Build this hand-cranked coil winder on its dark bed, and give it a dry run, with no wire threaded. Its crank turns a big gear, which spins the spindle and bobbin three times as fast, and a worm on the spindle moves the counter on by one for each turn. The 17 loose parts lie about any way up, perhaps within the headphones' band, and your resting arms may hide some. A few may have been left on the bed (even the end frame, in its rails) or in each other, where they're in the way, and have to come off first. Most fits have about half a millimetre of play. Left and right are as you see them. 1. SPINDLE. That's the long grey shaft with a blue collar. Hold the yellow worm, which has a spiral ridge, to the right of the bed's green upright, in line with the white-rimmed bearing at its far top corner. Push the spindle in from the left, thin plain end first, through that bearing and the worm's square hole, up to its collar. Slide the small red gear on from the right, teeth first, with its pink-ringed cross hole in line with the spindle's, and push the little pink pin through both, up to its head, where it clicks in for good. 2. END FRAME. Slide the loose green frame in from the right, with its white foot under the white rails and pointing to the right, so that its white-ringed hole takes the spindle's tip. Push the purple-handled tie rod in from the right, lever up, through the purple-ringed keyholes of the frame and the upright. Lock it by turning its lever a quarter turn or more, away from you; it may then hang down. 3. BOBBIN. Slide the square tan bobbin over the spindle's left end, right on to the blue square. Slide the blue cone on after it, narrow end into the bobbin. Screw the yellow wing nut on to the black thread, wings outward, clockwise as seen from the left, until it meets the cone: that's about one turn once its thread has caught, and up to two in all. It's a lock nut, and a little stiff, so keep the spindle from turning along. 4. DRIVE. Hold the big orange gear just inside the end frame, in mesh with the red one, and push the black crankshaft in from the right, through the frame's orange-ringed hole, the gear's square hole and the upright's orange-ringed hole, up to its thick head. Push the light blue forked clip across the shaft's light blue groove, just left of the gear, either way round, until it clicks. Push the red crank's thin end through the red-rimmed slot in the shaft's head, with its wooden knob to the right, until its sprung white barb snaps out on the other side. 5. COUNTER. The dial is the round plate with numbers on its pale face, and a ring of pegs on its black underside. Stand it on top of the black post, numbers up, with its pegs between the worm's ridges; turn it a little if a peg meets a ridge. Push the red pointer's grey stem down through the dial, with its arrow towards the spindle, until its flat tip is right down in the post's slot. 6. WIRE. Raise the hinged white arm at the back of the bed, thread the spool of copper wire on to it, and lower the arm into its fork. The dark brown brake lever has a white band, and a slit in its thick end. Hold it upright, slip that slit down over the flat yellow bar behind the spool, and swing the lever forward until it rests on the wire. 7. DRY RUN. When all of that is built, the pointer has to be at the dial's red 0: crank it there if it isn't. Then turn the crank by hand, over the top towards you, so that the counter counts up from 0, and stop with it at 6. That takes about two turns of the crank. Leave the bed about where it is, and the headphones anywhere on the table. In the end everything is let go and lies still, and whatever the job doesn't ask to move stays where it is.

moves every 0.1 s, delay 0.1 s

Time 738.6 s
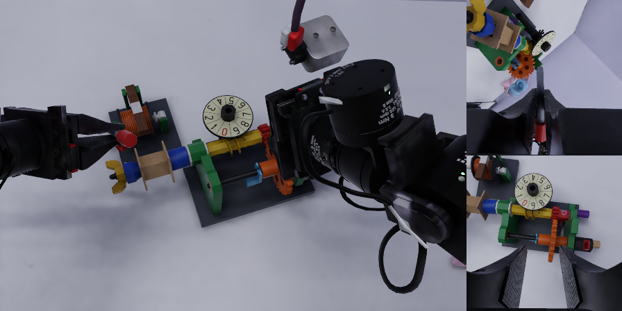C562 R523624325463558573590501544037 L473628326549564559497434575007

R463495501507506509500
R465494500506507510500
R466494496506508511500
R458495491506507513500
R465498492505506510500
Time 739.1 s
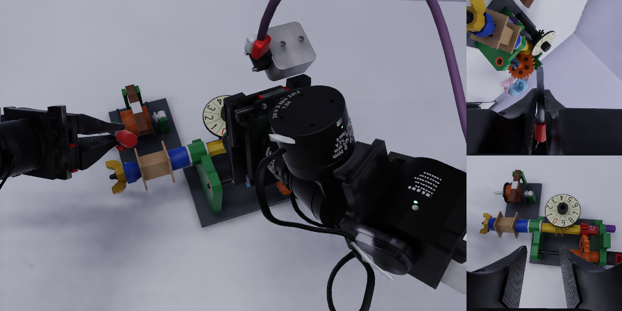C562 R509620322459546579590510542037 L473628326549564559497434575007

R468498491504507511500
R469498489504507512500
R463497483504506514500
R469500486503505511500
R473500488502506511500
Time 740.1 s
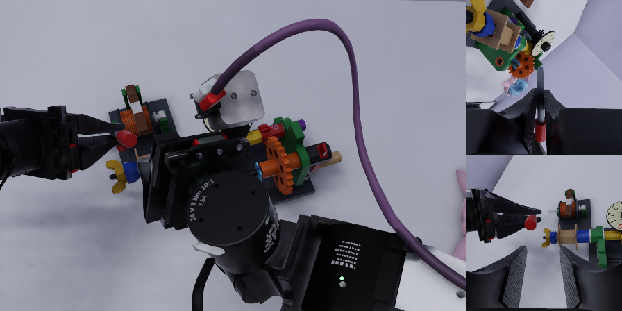C562 R488614311451527583586533540037 L473628326549564559497434575007

R489509500500504502500
R490511504500503500500
R489512506
R488512506500502499500
R487509507
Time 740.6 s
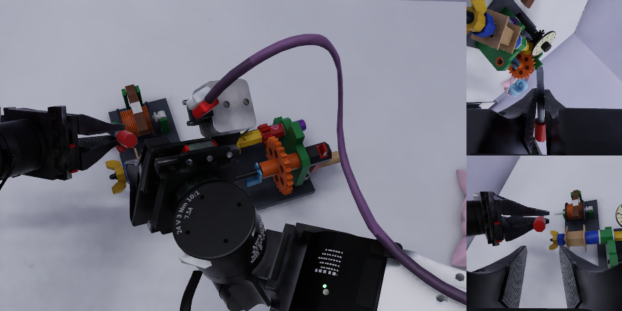C562 R485614310452525584585536538037 L473628326549564559497434575007

R487506507
R489504505
R491501505
R492498504
R492498504
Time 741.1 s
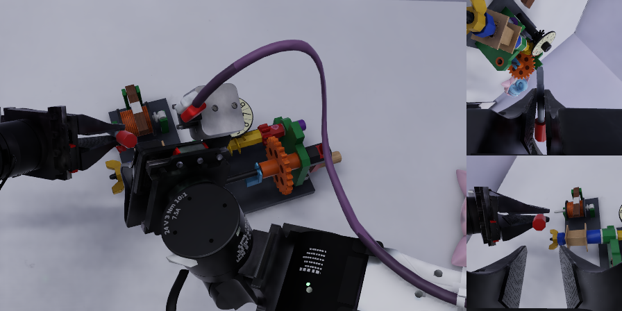C562 R483617311452526584585535538037 L473628326549564559497434575007

R492498504
R492499504
R494499504
R497498502
R499497502
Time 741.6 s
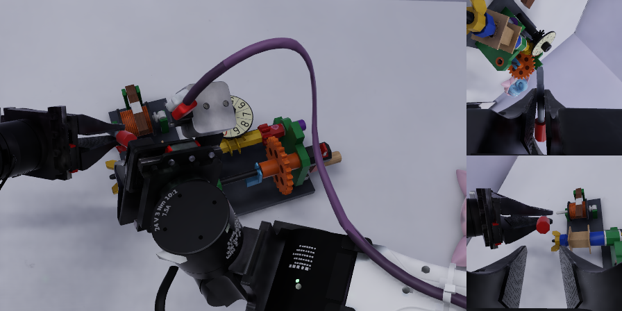C562 R481617312452526584585535538037 L473628326549564559497434575007

R500497501
hold
hold
hold
hold
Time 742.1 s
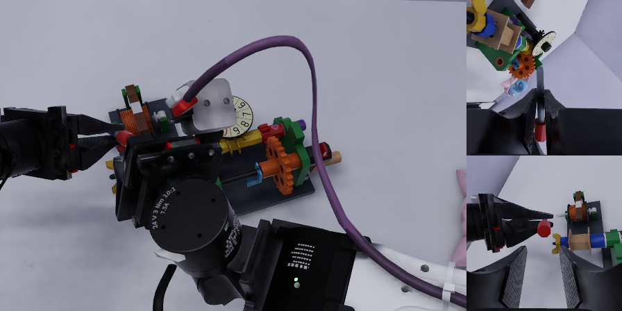C562 R481616312453524585586536537037 L473628326549564559497434575007

R500502499
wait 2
R497503506499502501494
R494504511499503501494
R493503512499503501500
R495501514499503501500
R497498514500503502500
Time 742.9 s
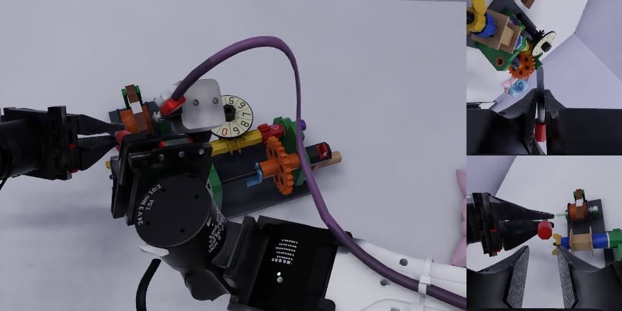C562 R479619314454526585586536536032 L473628326549564559497434575007

R497496514500503502500
R497498512500503502500
R497499511
R498498511
R498498512
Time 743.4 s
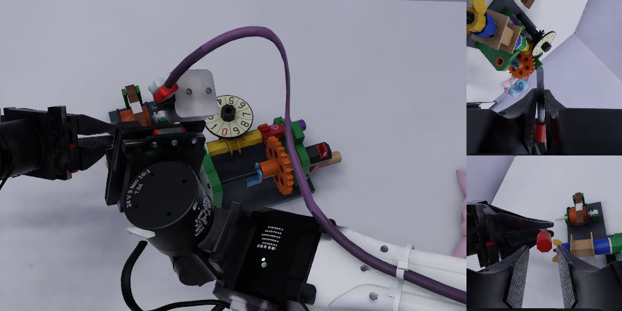C562 R478619317456526586587537533032 L473628326549564559497434575007

R498497511
R498497507
R498496504
R499496503
R499496503
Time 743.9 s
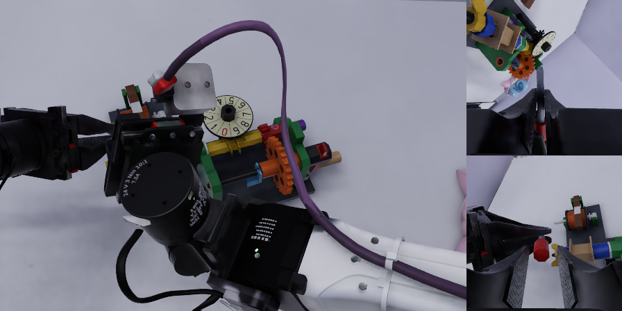C562 R477620320457526587587537532032 L473628326549564559497434575007

R499497502
R499497502
R499498501
hold
hold
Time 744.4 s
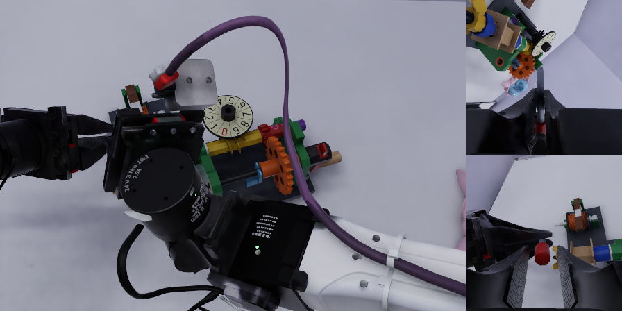C562 R477618320457525587587538532032 L473628326549564559497434575007

hold
hold
hold
hold
R500500500500500499468
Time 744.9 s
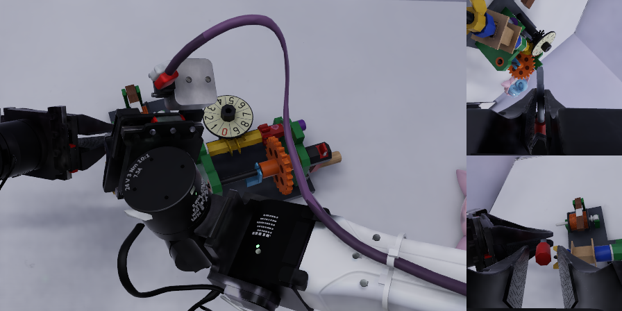C562 R477619320457525587587538532032 L473628326549564559497434575007

R500500500500500499468
R500500500500500500480
R500500500500500500486
R500500500500500500486
R500500500500500500486
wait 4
L500500500500500500517
L500500500500500500517
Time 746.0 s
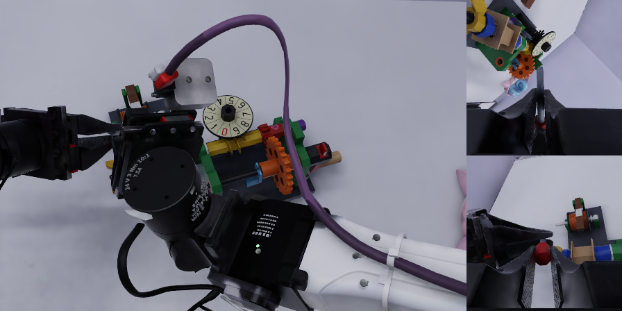C562 R477619320457525587587538532015 L473628326549564559497434575008

L500500500500500500515
hold
hold
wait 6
R500501512497499493490 L494492493
R499503525495499486490 L488485485
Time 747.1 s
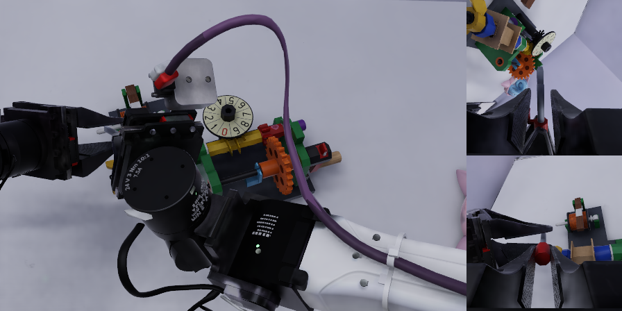C562 R477618321457525587587538532015 L473628326549564559497434575023

R503506537491498479490 L484478479
R512514542489498474490 L485474471
R529519547487500471490 L495481471497506501500
R537522544484500470490 L502491476496507501500
R536526527481495470490 L503494487498505501500
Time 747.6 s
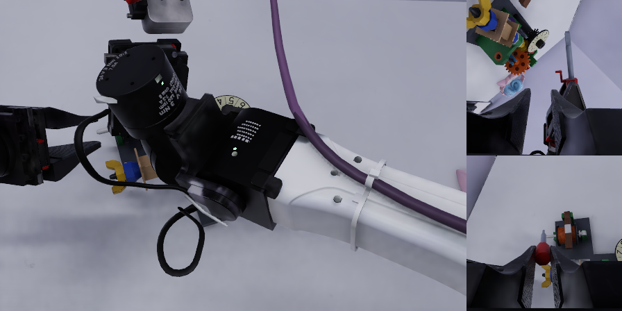C562 R477615337462540584592526529015 L467622322547564562493433574024

R535529515478493471490 L503495492499504501500
R538530507477492474490 L503493494501504500500
R541529503477493476490 L503491495501504500500
R542526498477494479490 L503491496502503500500
R540522495478495481490 L502492498502502500500
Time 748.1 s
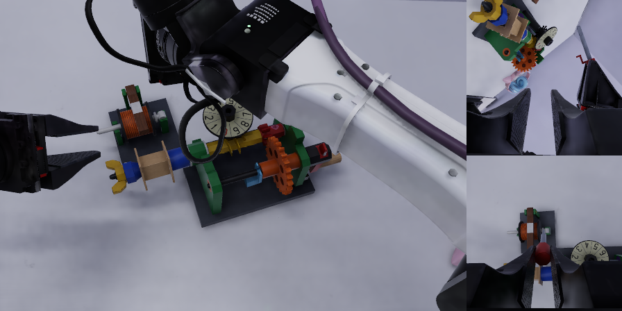C562 R488619349472563572595510529015 L467622319548566558495436576024

R530519490483495486490 L501495499
R528518488484496488490 L501498499
R526517486485496489490
R524512490487497490490
R520511492489497492490
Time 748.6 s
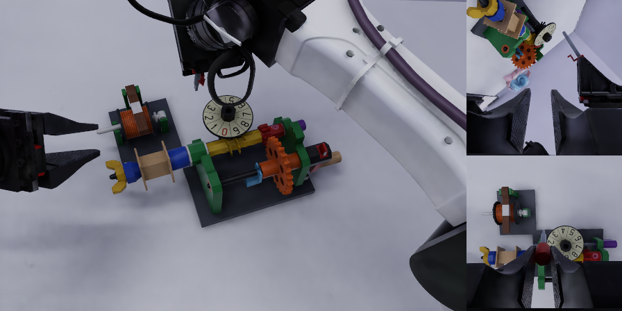C562 R498621350478577560595504530015 L467621319548565558497435576024

R519511491490498493490
R516511490490498493490
R515509491491498494490
R515508492492498494490
R517509491491498494490
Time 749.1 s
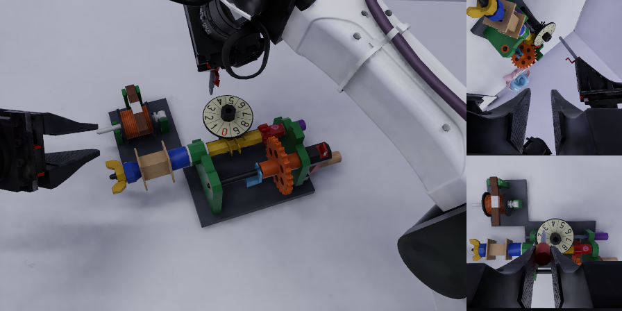C562 R502622350480582554595502531015 L467621319548565558497435576024

R516508492492498494490
R512508492493499495490
R510508492494499496490
R507508492495499496490
R506507493496499497490
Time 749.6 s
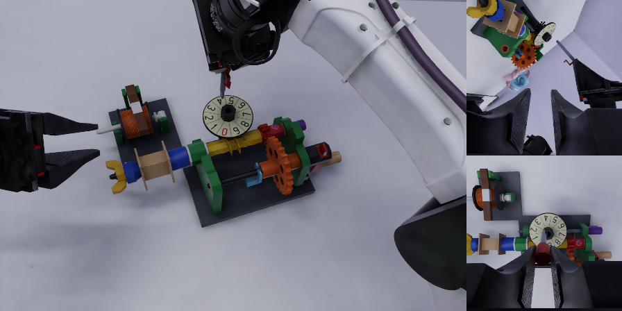C562 R505623350482585550595501531015 L467621319548565558497435576024

R506506494496499497490
R505506494496499497490
R505506495497499497490
R504505496498499498490
R502502498
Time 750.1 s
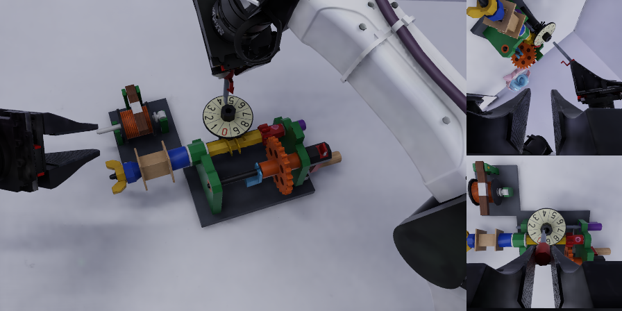C562 R506624349483586548595500532015 L467621319548565558497435576024

R501502498
R501502498
R501502499
R501501499
hold
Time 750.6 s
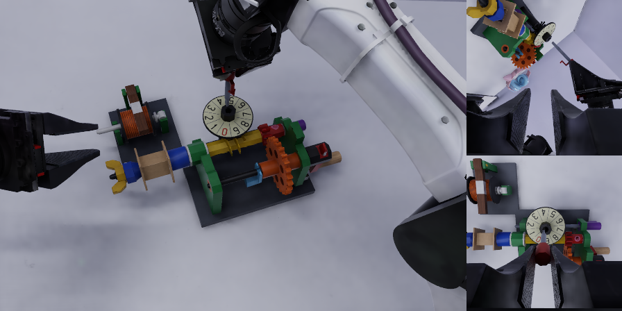C562 R507624348484587547595500533015 L467621319548565559497435576024

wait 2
R501501500
R501503500
R501503500
R499498503502501502490
R498497503503501502490
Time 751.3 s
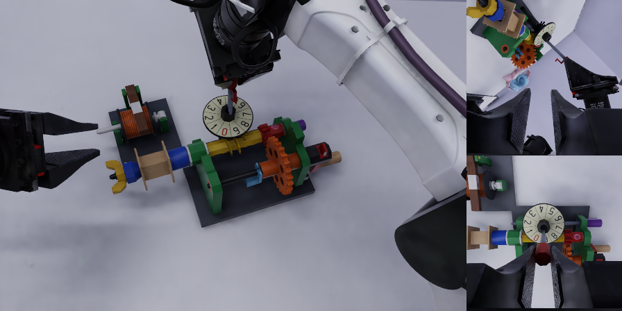C562 R508627347486588545595499533015 L467621319548565559497435575024

R498499503503500502490
R500500500500500500490
hold
hold
hold
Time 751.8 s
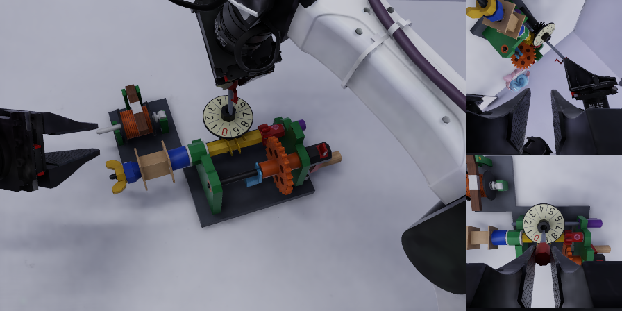C562 R508627347485588545595499533015 L467621319548565559496434575024

R500499501
R499498501
R498497503
R498498504
R498498505
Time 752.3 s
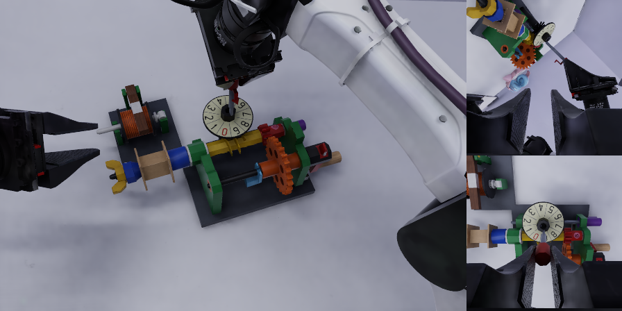C562 R508627347486588544595499533015 L467621319548565559496434575024

R498499505
R498499504
R498499503
R498499502
R498499502
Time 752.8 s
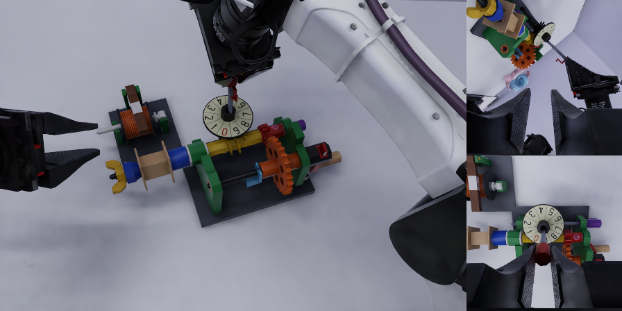C562 R508627348486589544595499533015 L467621319548565559496434575024

R498499502
R498499502
R499499502
R499499501
hold
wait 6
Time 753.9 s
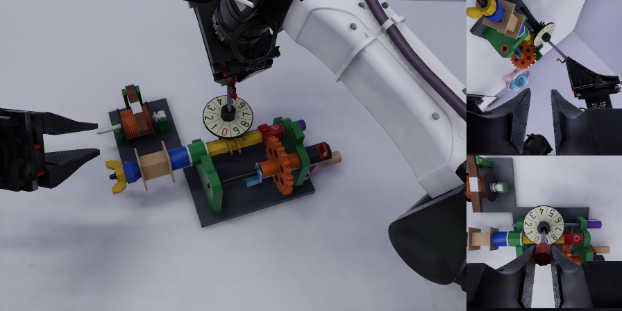C562 R507627348486588545595499533015 L467621319548565559496434575024

hold
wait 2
R501500499501500500490
hold
hold
R500492499503500502490
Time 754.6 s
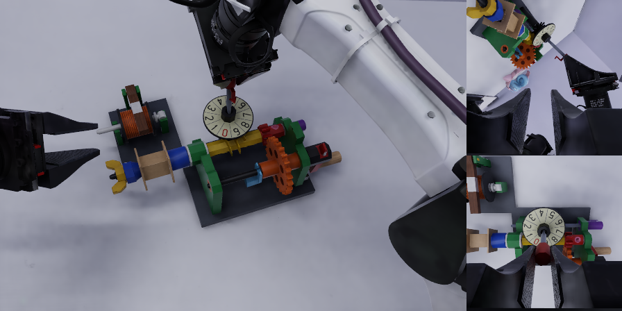C562 R507629348486589544595499533015 L467621319548565559496434575024

R500490500504500503490
R500491499504501503490
R499492500503501502490
R499496501
R499502501
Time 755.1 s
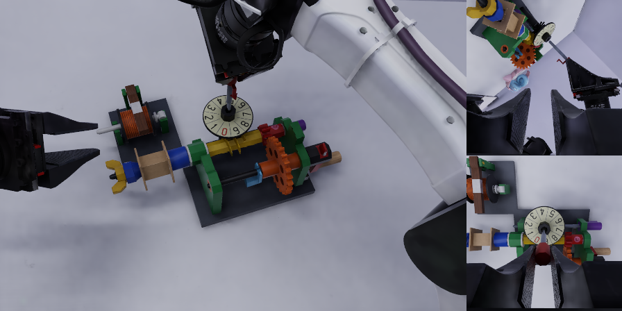C562 R507626348484587547595500533015 L467621319548565559496434575024

R499504501
R499503501
R499503501
R500503501
R500503501
R500503501
R500503501
R500503501
R500503501
R500503501
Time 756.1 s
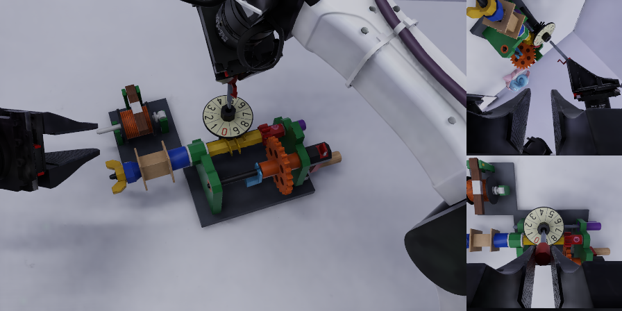C562 R508626348484587548595500532015 L467621319548565559496434575024

R499503501
R499503501
R499502500
hold
R500497500
R500497500
R500497500
hold
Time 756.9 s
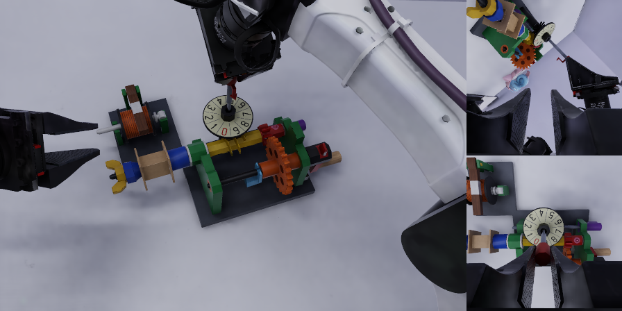C562 R507627349485587547595499532015 L467621319548565559496434575024

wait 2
R500500499
R500501499
R500503499
R500504499
R501506500
R501508500
R501510499
R501509498
R500507499
